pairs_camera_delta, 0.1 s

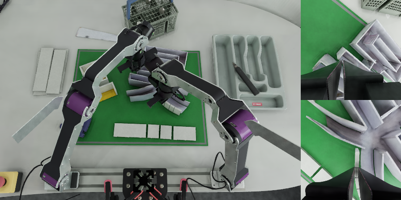R 54 -1 853, -2 35 94, 76 -61 24, 7. L -49 -134 893, 7 21 97, 87 -49 4, 0. Camera 861, 1 -35 -94

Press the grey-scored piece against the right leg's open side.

R: position x=+1 y=+0 z=+1 grip=-2 | L: position x=-3 y=+8 z=+12 rotation rx=-1.5 ry=-0.7 rz=+0.3
